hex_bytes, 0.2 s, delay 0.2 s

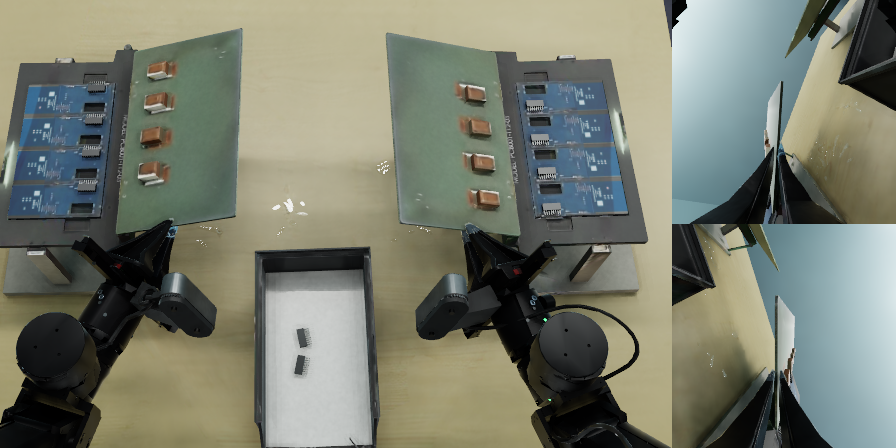R 144 803 345, -40 8 91, 36 -91 23, 5. L -189 804 353, 43 4 90, 35 92 -21, 5. Camera 958, 0 91 41, 100 1 0

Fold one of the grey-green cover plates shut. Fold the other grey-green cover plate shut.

7BD91E7CF68071ED1EFC17C16E37CE9DC6E92E1FA0
